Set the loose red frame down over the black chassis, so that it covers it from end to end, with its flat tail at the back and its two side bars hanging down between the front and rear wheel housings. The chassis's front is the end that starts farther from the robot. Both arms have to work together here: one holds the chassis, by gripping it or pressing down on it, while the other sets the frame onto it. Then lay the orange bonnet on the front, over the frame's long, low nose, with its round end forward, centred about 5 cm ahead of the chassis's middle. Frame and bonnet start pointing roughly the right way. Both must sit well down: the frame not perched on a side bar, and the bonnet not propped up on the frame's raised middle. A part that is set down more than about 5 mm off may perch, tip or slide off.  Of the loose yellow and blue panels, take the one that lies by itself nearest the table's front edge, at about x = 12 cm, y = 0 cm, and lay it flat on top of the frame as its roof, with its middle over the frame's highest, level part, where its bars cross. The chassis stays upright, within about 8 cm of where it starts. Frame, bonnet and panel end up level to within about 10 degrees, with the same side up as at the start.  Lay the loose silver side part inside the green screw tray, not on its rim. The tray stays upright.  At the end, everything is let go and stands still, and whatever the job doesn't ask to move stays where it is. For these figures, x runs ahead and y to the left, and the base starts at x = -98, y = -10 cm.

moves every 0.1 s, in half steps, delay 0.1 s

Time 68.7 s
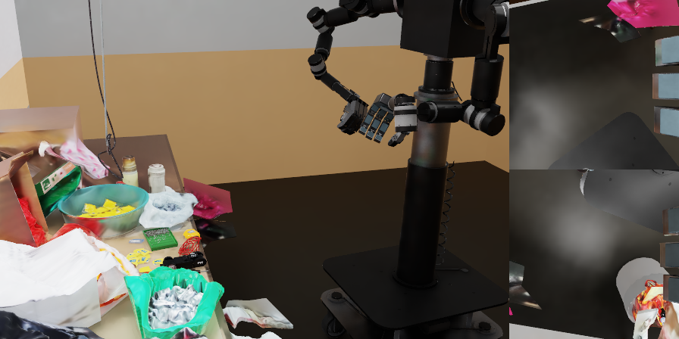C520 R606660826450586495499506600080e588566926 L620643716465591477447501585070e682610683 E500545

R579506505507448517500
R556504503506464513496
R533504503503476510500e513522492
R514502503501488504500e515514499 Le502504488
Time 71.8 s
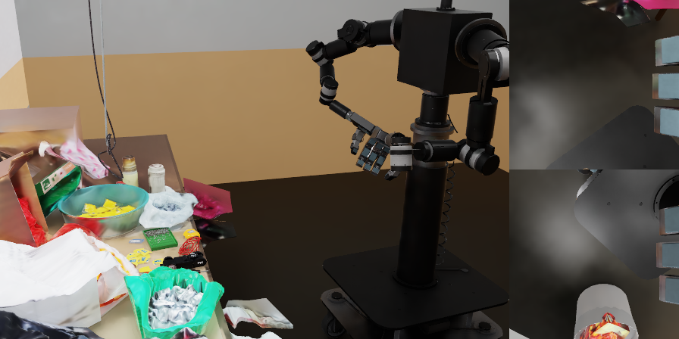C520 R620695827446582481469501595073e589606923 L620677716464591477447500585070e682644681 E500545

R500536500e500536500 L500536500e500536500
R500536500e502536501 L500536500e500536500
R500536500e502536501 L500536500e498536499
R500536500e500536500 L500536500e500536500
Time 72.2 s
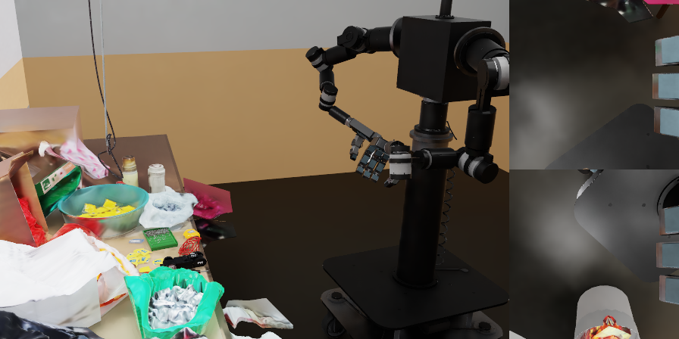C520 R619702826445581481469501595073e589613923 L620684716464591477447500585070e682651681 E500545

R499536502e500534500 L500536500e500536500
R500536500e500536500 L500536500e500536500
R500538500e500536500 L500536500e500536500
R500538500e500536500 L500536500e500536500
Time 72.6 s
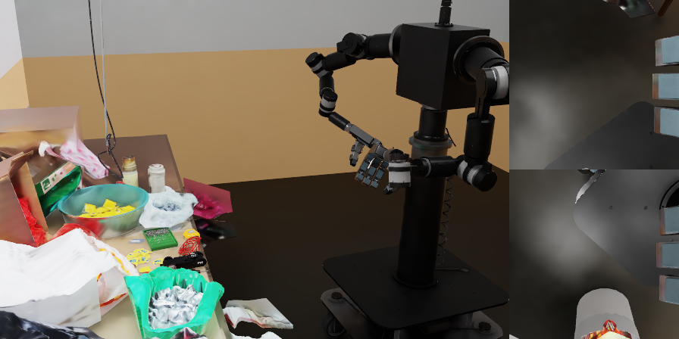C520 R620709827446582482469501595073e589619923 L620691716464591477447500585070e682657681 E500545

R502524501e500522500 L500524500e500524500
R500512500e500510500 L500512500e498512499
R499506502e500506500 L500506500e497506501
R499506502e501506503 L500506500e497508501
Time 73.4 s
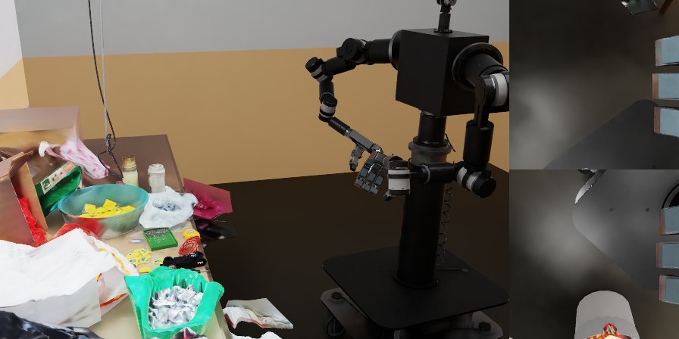C520 R619713826445582481469501595073e589624923 L620695716464591477447500585070e682662681 E500545

R500506500e499506502 L500506500e497508501
R500506500e499508502 L500506500e497510501
R500506500e499508502 L500506500e496512501
R499508502e499508502 L500506500e498510499
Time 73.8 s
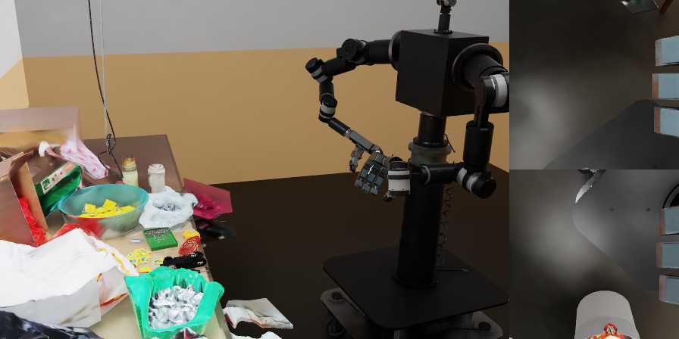C520 R620714827446582482469501595073e589625923 L620696716464591477447501585070e682663681 E500545

R499506502e499504502 L500506500e498506499
R500506500e499506502 L500506500e497508501
R500506500e499508502 L500506500e496510501
R500506500e499508502 L500506500e496512501
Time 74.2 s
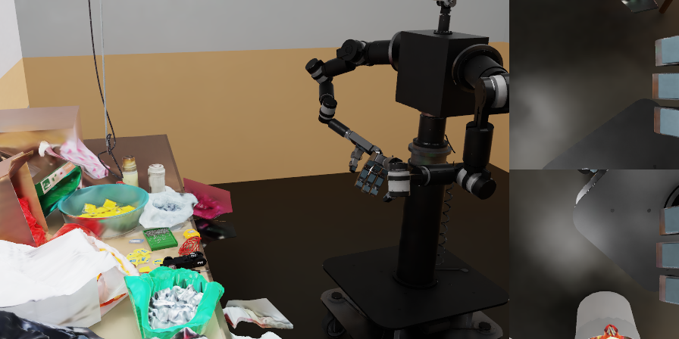C520 R620715827446582482469501595073e589626923 L620697716464591477447500585070e682664681 E500545

R500506500e499508502 L498506499e496510501
R500506500e500506500 L500504500e498506499
Re499504502 L500504500e498506499
Re499504502 Le497506501
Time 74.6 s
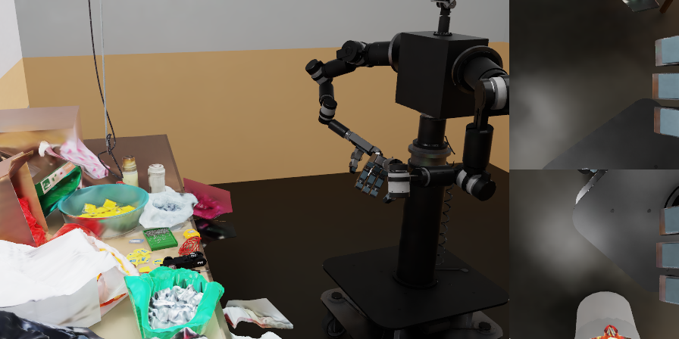C520 R620716827446582482469501595073e589627923 L620698716465591477447501585070e682665681 E500545

Re499502502 Le496506501
Re499502502 Le496506501
Re499502502 Le496506501
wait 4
B505500500
B510500499
B515500499
B518500500
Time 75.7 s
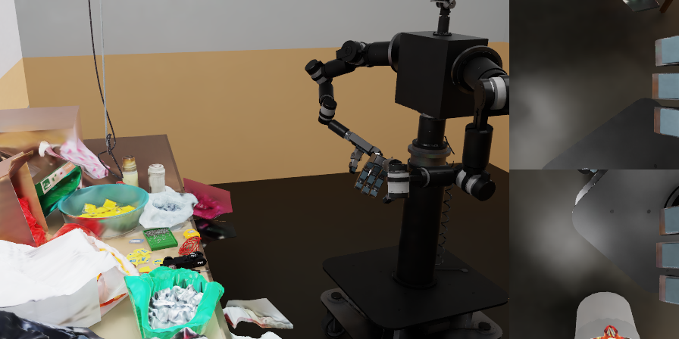C520 R618716826446582482469501595073e588627923 L619698715465591477447501585070e681665681 E500545

B519500500
B520500500
B520501500
B520501500
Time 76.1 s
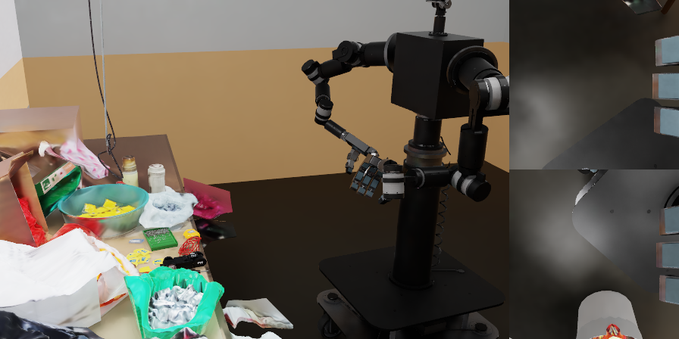C520 R614716825446582482469501595073e583627921 L614698713465591477447501585070e676665679 E500545

B520501500
B519501500
B519501500
B519501500
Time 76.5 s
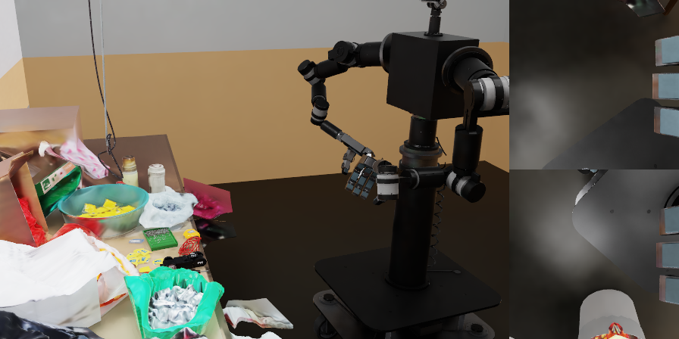C520 R609716823446582482469501595073e578627919 L609698712465591477447501585070e671665677 E500545

B519501500
B520501500
B520501500
B520501500
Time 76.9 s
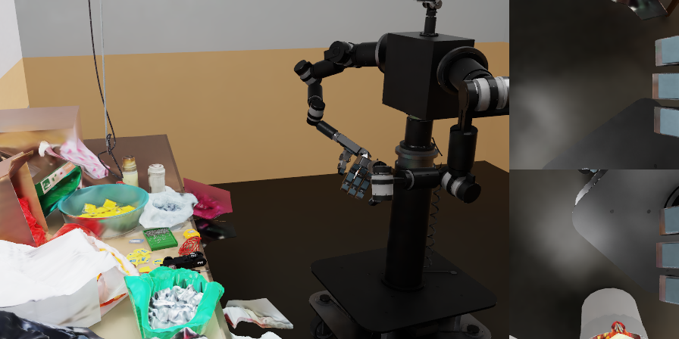C520 R604716821446582482469501595073e574627918 L605698710465591477447501585070e667665676 E500545

B519501500
B519501500
B519501500
B519501500
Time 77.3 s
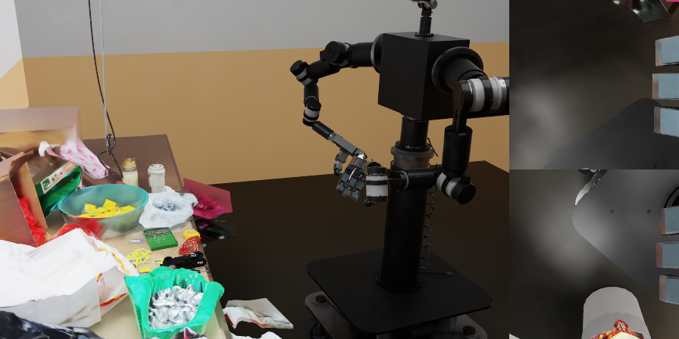C520 R599716820446582482469501595073e569627916 L600698708465591477447501585070e662665674 E500545

B520501500
B520501500
B520501500
B519502500
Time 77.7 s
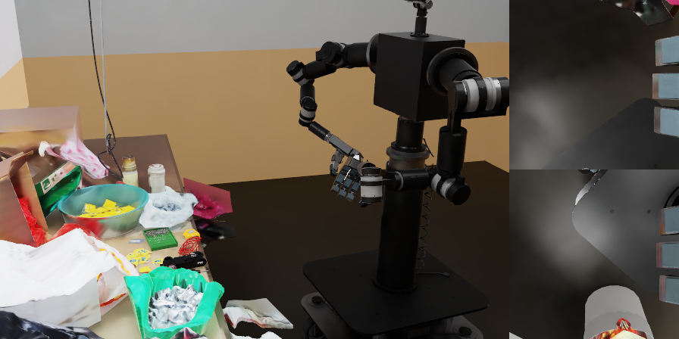C520 R595716818446582482469501595073e564627914 L595698707465591477447501585070e657665672 E500545

B519502500
B519502500
B519501500
B520501500
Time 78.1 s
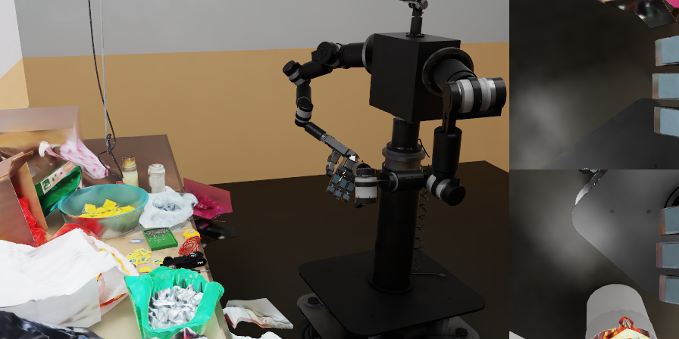C520 R590716816446582482469501595073e560627912 L591698705465591477447501585070e653665671 E500545

B520501500
B520501500
B520501500
B519501500
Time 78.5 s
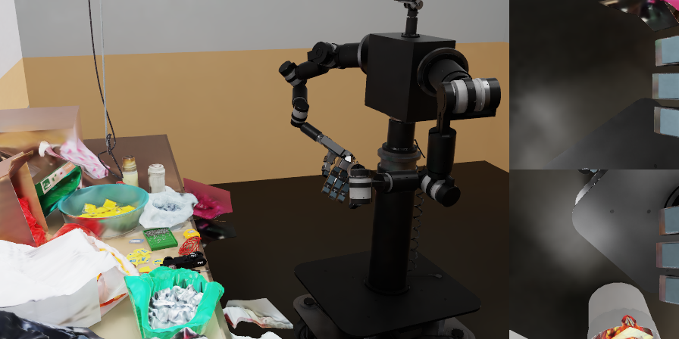C520 R585716814446582482469501595073e555627911 L586698703465591477447501585070e648665669 E500545

B519501500
B519501500
B519501500
B519501500
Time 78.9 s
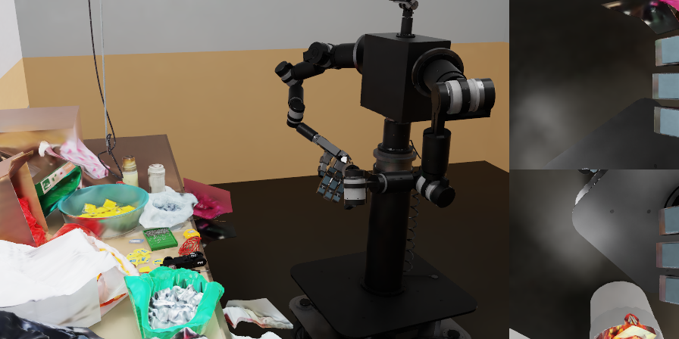C520 R581716813446582482469501595073e550627909 L581698701465591477447501585070e643665667 E500545

B519501500
B519501500
B520501500
B520502500
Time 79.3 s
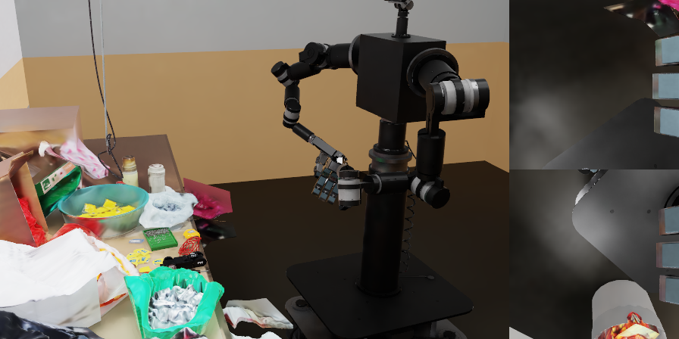C520 R576716811446582482469501595073e545627907 L576698700465591477447501585070e639665665 E500545

B520502500
B520502500
B519501500
B519501500
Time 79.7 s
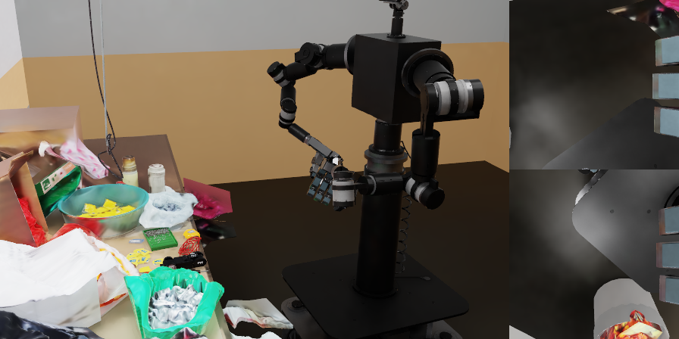C520 R571716809446582482469501595073e541627905 L572698698465591477447501585070e634665664 E500545

B519501500
B519501500
B520501500
B520501500
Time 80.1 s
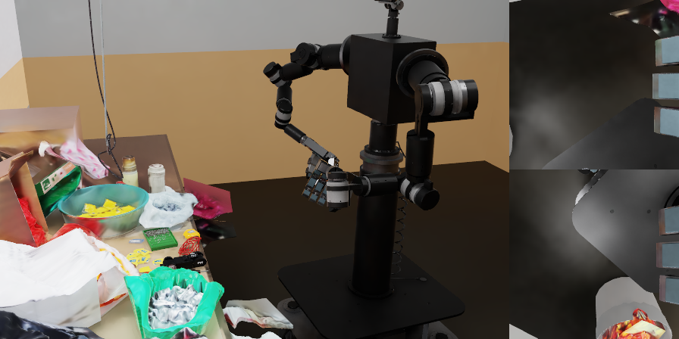C520 R567716807446582482469501595073e536627904 L567698696465591477447501585070e629665662 E500545

B520501500
B519501500
B519501500
B519501500
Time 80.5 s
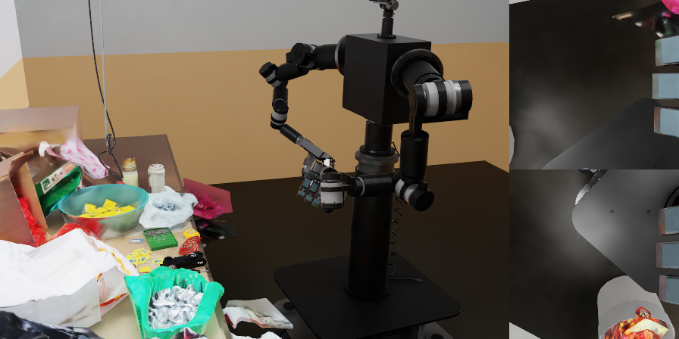C520 R562716806446582482469501595073e531627902 L562698694465591477447501585070e625665660 E500545

B519501500
B520501500
B520501500
B520502500
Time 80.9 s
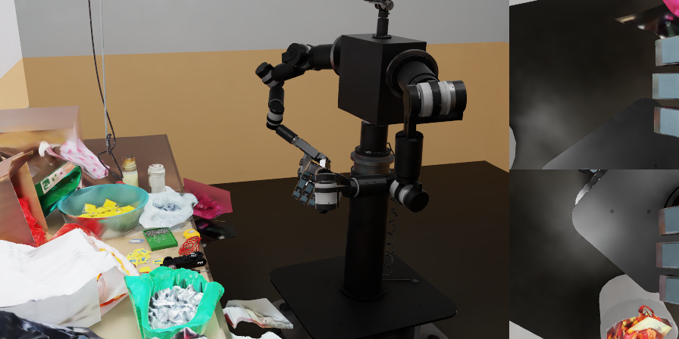C520 R557716804446582482469501595073e527627900 L558698693465591477447501585070e620665658 E500545

B519502500
B519502500
B519501500
B519501500
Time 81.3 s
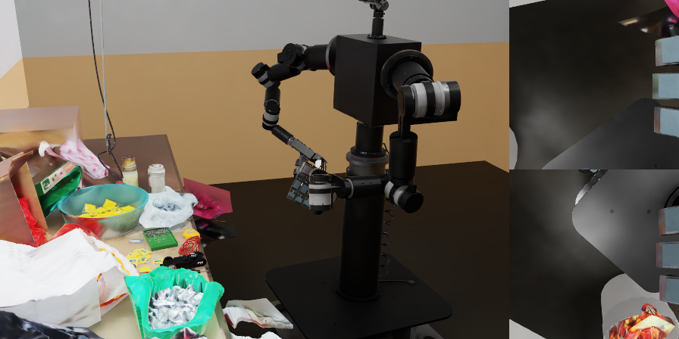C520 R553716802446582482469501595073e522627898 L553698691465591477447501585070e615665657 E500545

B520501500
B520501500
B520501500
B520501500
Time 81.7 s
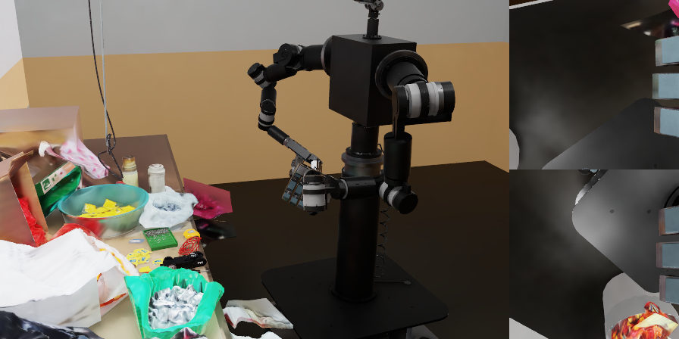C520 R548716800446582482469501595073e517627897 L548698689465591477447501585070e611665655 E500545

B519501500
B519501500
B519501500
B519501500
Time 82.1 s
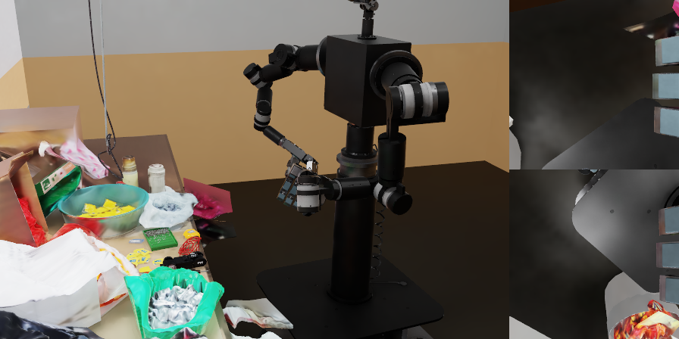C520 R543716799446582482469501595073e513627895 L544698687465591477447501585070e606665653 E500545

B519501500
B520501500
B520502500
B520502500
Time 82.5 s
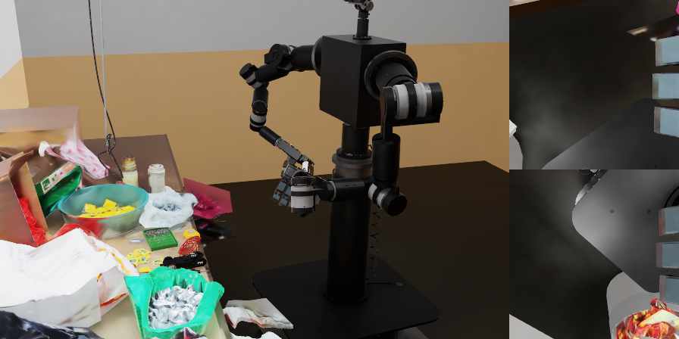C520 R539716797446582482469501595073e508627893 L539698686465591477447501585070e601665651 E500545

B520502500
B519501500
B519501500
B519501500
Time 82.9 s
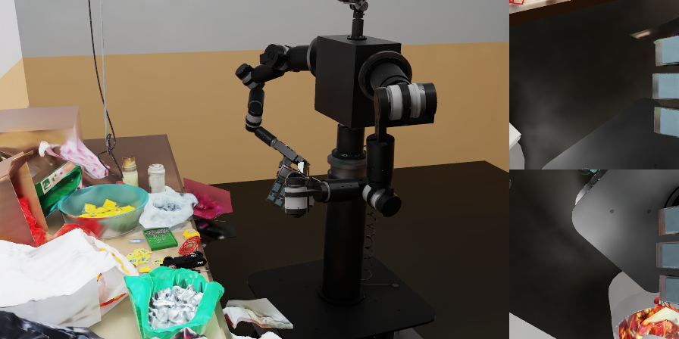C520 R534716795446582482469501595073e503627891 L534698684465591477447501585070e596665650 E500545

B519501500
B519501500
B520501500
B520501500
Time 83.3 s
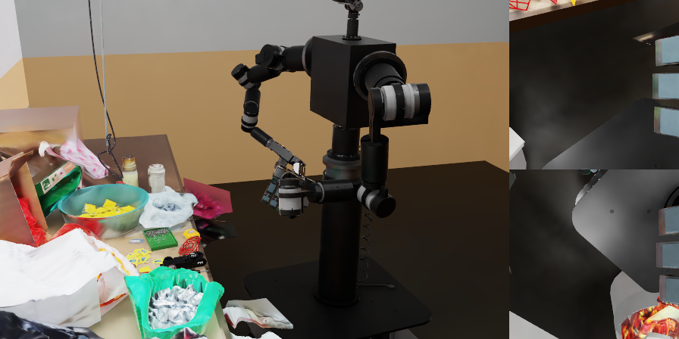C520 R529716793446582482469501595073e499627890 L530698682465591477447501585070e592665648 E500545

B520501500
B520501500
B519501500
B519501500
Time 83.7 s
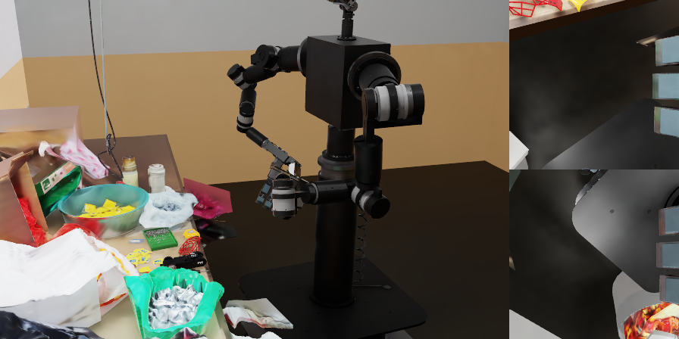C520 R524716792446582482469501595073e494627888 L525698680465591477447501585070e587665646 E500545

B519501500
B519502500
B520502500
B520502500
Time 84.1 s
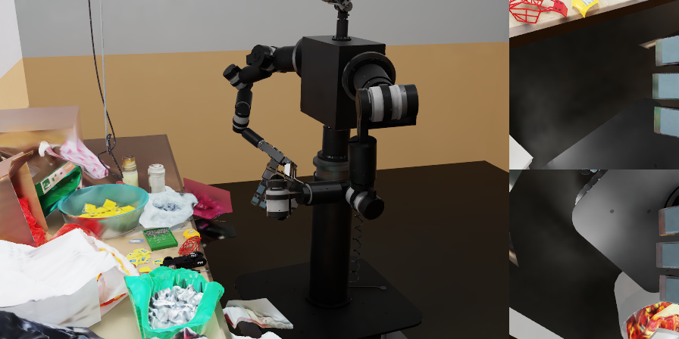C520 R520716790446582482469501595073e489627886 L520698679465591477447501585070e582665644 E500545

B520501500
B519501500
B519501500
B519501500
